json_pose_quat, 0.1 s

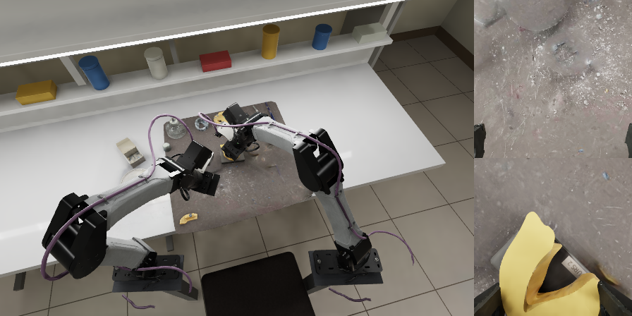R 415 36 58, 24 30 -92, 78 -62 0, 57. L 256 142 115, 38 -13 -91, -34 -94 -1, 89. Camera -146 23 908, 52 0 -85, -3 -100 -1
{"right": {"position": [0.415, 0.036, 0.058], "rotation": [0.084, -0.883, -0.427, -0.177], "gripper": 0.057}, "left": {"position": [0.256, 0.142, 0.115], "rotation": [0.033, 0.963, -0.170, 0.204], "gripper": 0.089}}

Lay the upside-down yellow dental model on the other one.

{"right": {"position": [0.414, 0.035, 0.055], "rotation": [0.085, -0.882, -0.429, -0.176], "gripper": 0.043}, "left": {"rotation": [0.033, 0.963, -0.170, 0.205]}}
